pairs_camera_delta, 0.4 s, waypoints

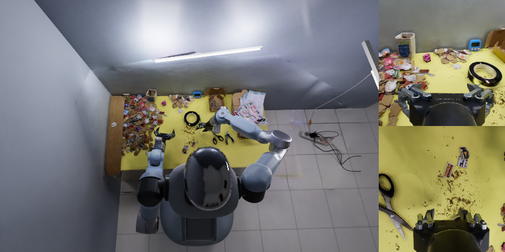R 79 32 1432, -46 31 83, -88 -26 -40, 58. L -164 13 1372, 12 -59 80, 99 14 -5, 103. Camera 1408, 0 -33 -94

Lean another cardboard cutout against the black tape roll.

R: position x=-19 y=+38 z=-15 rotation rx=+13.5 ry=-4.3 rz=-22.0 grip=-1
